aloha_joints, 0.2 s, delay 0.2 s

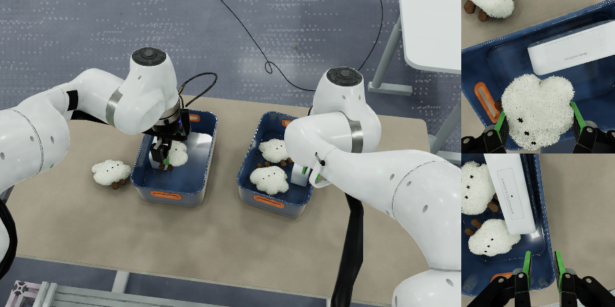R joints 23 2 -4 -121 3 123 42, 507 -221 130, 0 0 -100, -38 -93 0, 34. L joints -28 7 3 -114 -2 122 -97, 527 151 126, 0 0 -100, 97 -26 0, 77. Camera -84 -86 1064, 55 7 -83, 13 -99 0
[-0.493, 0.123, 0.050, -1.993, -0.037, 2.129, -1.699, 0.86, 0.406, 0.043, -0.063, -2.116, 0.046, 2.139, 0.727, 0.38]

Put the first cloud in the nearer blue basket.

[-0.530, 0.131, 0.019, -1.977, -0.031, 2.124, -1.762, 0.40, 0.395, 0.028, -0.067, -2.133, 0.042, 2.136, 0.539, 0.37]
